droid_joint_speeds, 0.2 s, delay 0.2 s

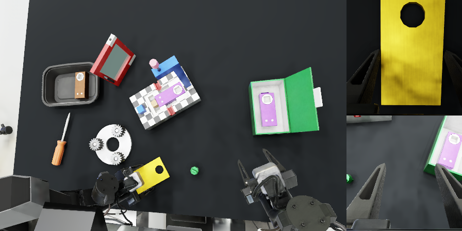R joints 15 46 -21 -14 6 -12, 261 -258 176, 74 35 -58, 43 -90 0, 55. L joints -61 102 -18 -47 17 15, 178 58 12, 29 -50 -82, -86 -51 0, 72. Camera 299 -196 730, 11 22 -97, 2 -97 -22

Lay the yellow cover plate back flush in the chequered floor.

[0.00, 0.00, 0.00, 0.00, 0.00, 0.00, 0.40, 0.26, -0.23, -1.16, 1.47, -0.09, 0.17, 0.67]
